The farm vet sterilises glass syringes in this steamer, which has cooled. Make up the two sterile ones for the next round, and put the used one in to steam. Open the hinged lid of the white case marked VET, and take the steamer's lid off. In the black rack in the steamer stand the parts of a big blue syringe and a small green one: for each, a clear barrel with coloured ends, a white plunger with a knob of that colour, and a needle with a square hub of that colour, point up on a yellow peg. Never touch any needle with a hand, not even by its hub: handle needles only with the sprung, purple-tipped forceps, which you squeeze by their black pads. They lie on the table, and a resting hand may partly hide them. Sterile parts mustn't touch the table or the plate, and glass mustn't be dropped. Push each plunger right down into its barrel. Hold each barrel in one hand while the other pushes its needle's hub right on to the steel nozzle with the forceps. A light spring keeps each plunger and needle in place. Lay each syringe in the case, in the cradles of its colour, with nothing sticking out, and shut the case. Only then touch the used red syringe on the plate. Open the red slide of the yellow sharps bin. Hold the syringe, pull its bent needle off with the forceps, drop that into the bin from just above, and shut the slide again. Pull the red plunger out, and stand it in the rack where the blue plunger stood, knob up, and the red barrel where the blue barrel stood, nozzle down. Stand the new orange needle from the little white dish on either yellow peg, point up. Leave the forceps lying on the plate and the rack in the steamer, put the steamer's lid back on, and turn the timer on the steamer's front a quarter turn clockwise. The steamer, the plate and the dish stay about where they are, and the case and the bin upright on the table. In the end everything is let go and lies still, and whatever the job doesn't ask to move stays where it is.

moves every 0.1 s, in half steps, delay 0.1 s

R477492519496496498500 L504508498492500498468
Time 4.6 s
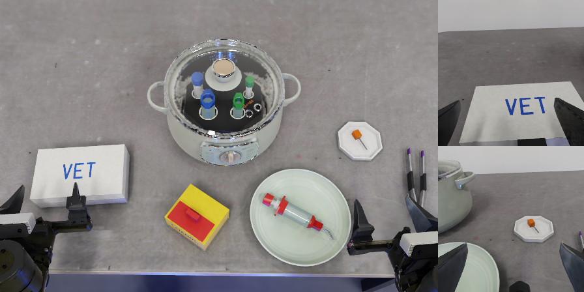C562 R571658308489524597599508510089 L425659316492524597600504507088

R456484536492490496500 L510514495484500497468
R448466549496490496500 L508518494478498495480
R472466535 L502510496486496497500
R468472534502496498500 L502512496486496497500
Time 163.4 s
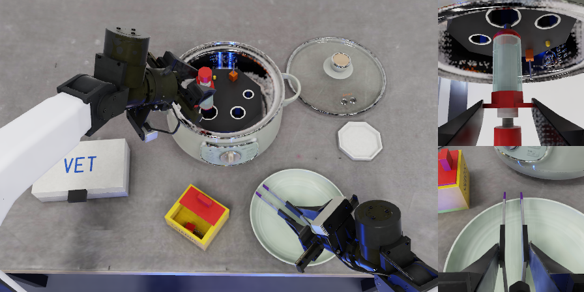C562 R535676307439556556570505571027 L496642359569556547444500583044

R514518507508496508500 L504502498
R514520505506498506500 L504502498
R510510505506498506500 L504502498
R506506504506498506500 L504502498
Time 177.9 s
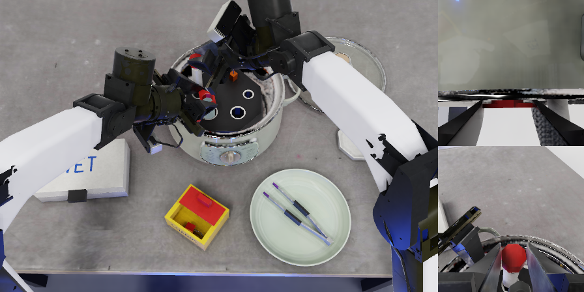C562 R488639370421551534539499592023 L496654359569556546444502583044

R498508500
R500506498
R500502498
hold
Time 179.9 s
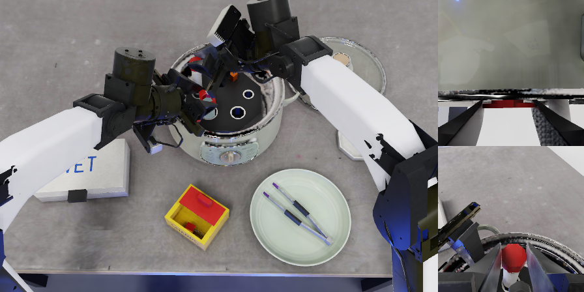C562 R488641370421550534539499592023 L496654359569556546444502583046

R500518502508500498490 L500500500500500500509
R500526502
R500530502 L481478489
R500528502 L463458476
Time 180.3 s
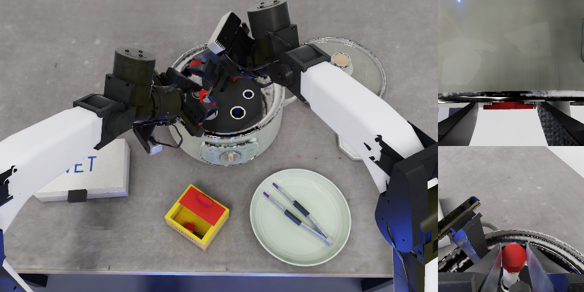C562 R488644370421550535539497592023 L495654358569557545444502583055

R500520502 L467460480
R500524502 L483476481509510510500
R500530502 L491490478513520521500
R500536502 L489484477519526527500
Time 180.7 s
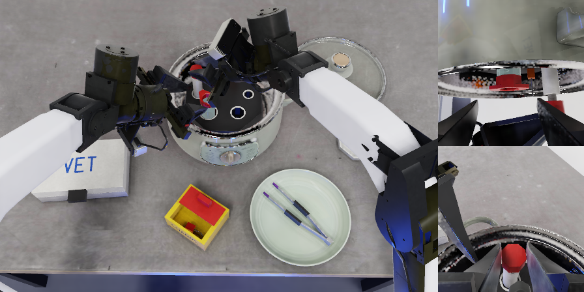C562 R488647370421549536539496592023 L491649354568559544448496586055

R500538504 L489478479523526527500
R500530504 L489482477524526529500
R500520502 L489484477524528529500
R500512502 L489486477523528527500
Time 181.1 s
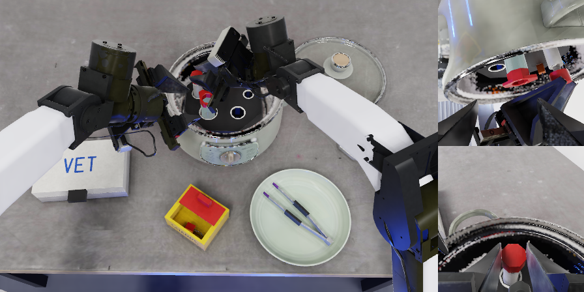C562 R488650370421549536539496592023 L489646349565565540467477592055

R500512502 L489488477523528527500
R500512502500502498514 L491490476523528527500
R500512502500502498514 L491490478523530527500
R500512502500502496510 L491492478521530527500
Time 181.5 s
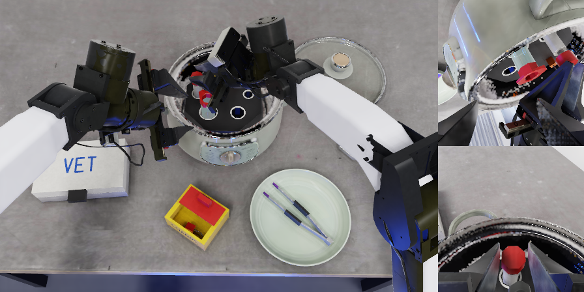C562 R488650370421549536539495592030 L488645344562569537486464592055

R502512500 L491494476521530527500
R510484495 L493496476521530527500
R518456493 L493496478521530525500
R514460493 L495496488517520515500
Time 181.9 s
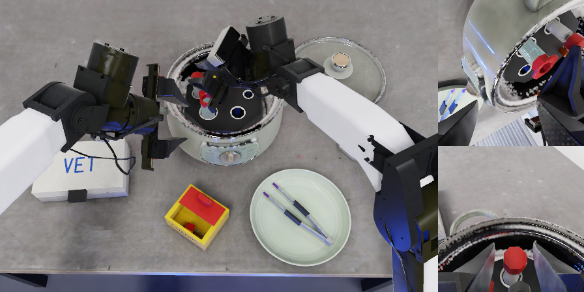C562 R488646369421550536539495592036 L486645338557576533514452587055

R538486506498510498500 L495496490515516513460
R563514517492522496500 L495500490515518515460
R575514526492528496500 L495502488513520517465
R574504528494528496500 L495504486513520517483
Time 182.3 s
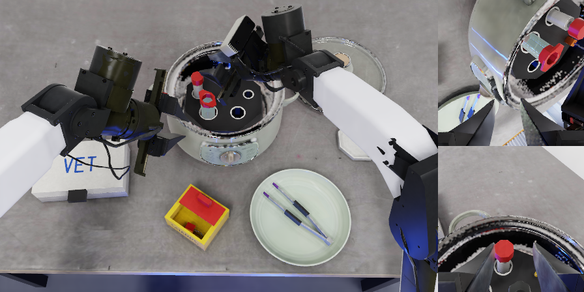C562 R496644371424550541546496589036 L486645336554578532526448582018

R574502528496528496500 L497502486515522517495
R571506524494528496500 L497500490515522515500
R573508526494528496536 L497504490515522517500
R575506526494530498536 L497504488515522517500
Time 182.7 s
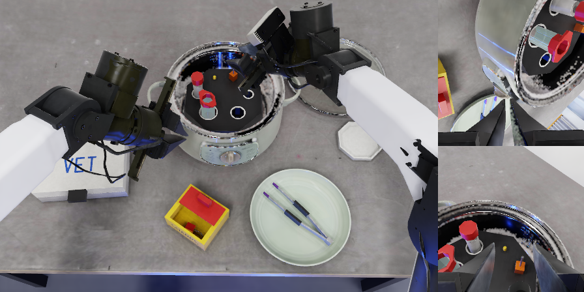C562 R511643376434553553561498579049 L486647332551581529545447572004

R573508524494528498522 L497504488515522515500
R573508524494528496505 L497506490513522515500
R575508524494530496500 L497506490513522517500
R575512522494530496500 L498506492513522517500
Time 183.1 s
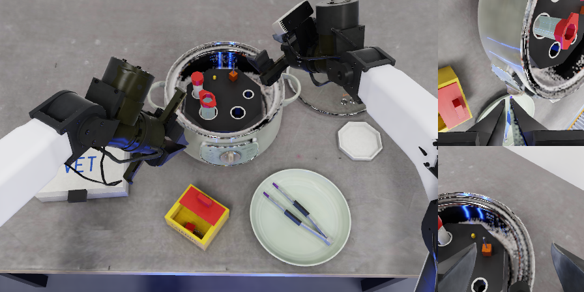C562 R523643380443554561573499569071 L486648330548584527558447562004

R575516522494528496500 L500508492513522515500
R577518522494528498500 L502508492515524515500
R575516522494528498500 L502508492513522515500
R573518522494530496500 L500508494513522515500
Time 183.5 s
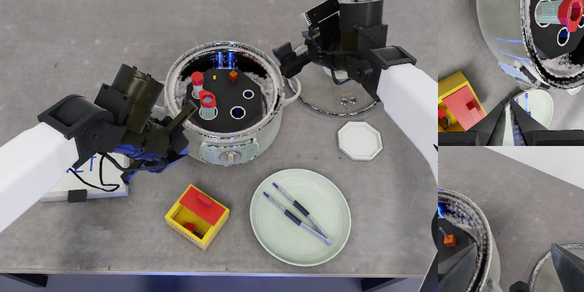C562 R539645385456557569585500553072 L487651327543586526572450547004

R573522522494530496500 L500508494513524515500
R571526522494528498500 L502508494513522515500
R573536522494530498500 L502510494511524515500
R571544522492530496500 L502512496511524515500
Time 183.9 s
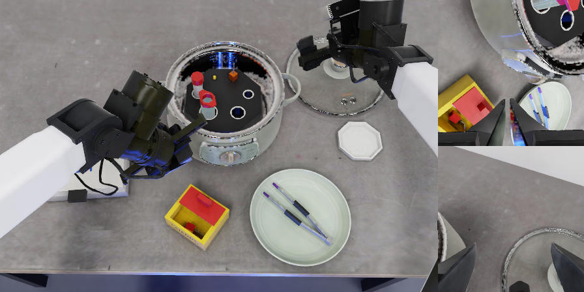C562 R551647389469559575592501538072 L488653324539589524583454533004

R567544521492528496500 L502510496511522515500
R563552521494528496500 L504508496513524515500
R561556521496530498500 L504508496513524515500
R557560517494530498500 L504508498511524513500
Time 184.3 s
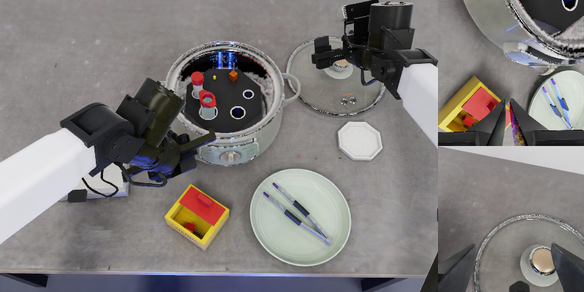C562 R561654392480561577597501524072 L489655322535591523590460519004

R547568518494528498500 L506508500511524513500
R539574518496524496500 L506510500511526513500
R531574516496522496500 L508506500511524513500
R522546509496514498500 L510506499513528515500
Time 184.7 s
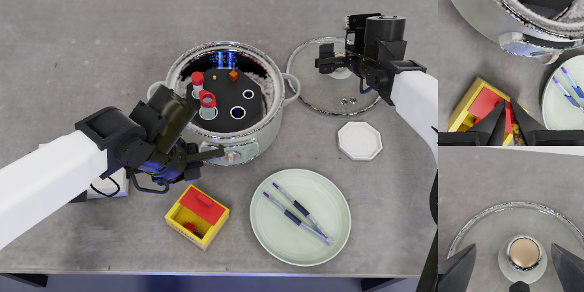C562 R569667396494564577600500508072 L490658320531593521595469500004

R514520503498508498500 L512508497513532517500
R508508502 L512512499513536519500
R506508500 L514512501513536519500
R506510500 L516510501513538517500
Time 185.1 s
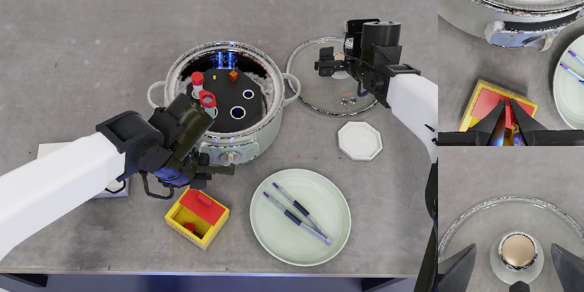C562 R570668397495564577600500506072 L493661319524595520595480478004

R506510500 L516508503513538517500
R506510500 L518506505511538517500
R506510500 L518506505511536517500
R506510500 L512502505509524512500
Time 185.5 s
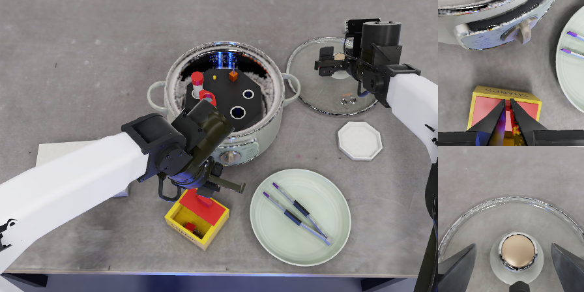C562 R570668397495564577600500506072 L496664318519596520590491457004

R506510500 L506504506506514508500
R504510498 L506506508504510506500
R502506498 L506508508504510504500
R502506498 L508508508506510504500
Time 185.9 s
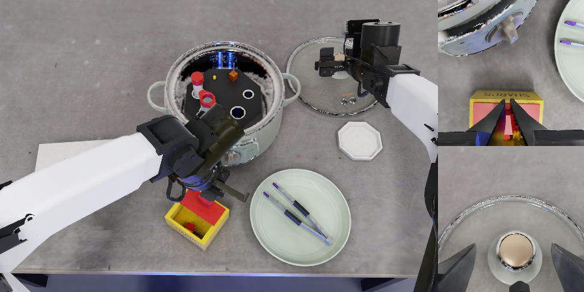C562 R570669397496564577600500505072 L497666318516597519585497447004

R502506498 L508508508506510504500
R502506500 L508508508504508504500
R502506498 L504504508
R502506498 L504498508
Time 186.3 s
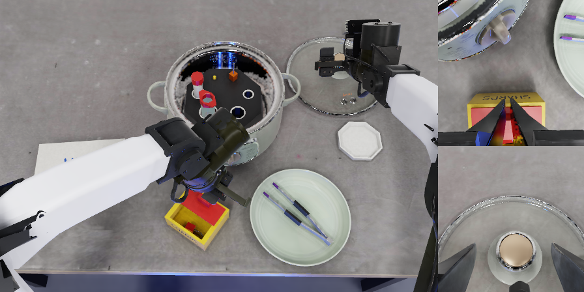C562 R570669397496564577600500505072 L498668318514597519582500442004

R502504498 L504494508
R502504500 L504494508
R502506498 L504494508
R502506498 L504494508
R502506498 L502496506
R502506498 L502498504
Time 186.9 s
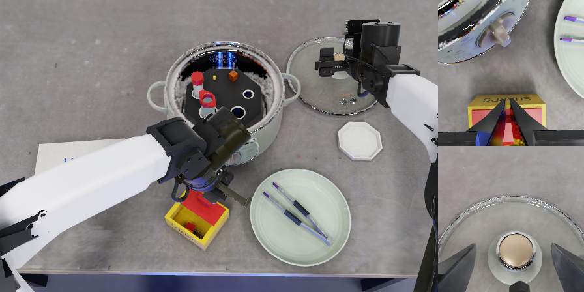C562 R570669397496564577600500505072 L498668318514597520581500442004

R502506498
R502504500
hold
hold
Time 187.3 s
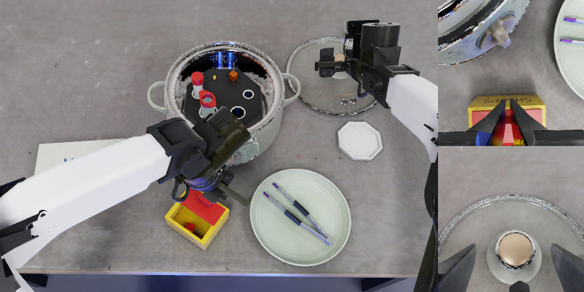C562 R571669397497564577600499505072 L498668319514597521581500442004

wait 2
R502508500 L500518502
R504516500 L498536502
R502528508 L492534492
R501536516 L485520485
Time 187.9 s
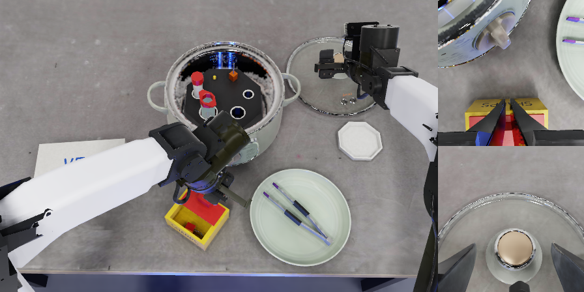C562 R571672397497564576600499505072 L498672318514597520581500442004

R501528516 L483506477
R501514512 L483502473
R500500508 L480500471
R500498504 L478504469
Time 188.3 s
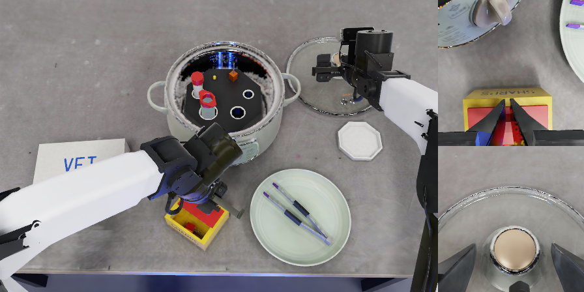C562 R571677399497565576600499505072 L495673314515596522581501441004

L478504467
L478504467
R500500500500500500460 L485504477
R500500500500500500460 L491504488
